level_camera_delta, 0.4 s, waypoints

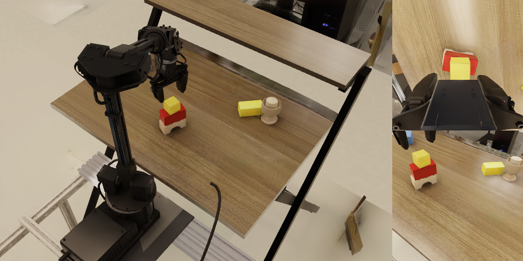R -70 698 739, -1 100 -1, 79 2 61, 50. Camera 824, -1 75 66, 100 1 0

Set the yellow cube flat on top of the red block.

done
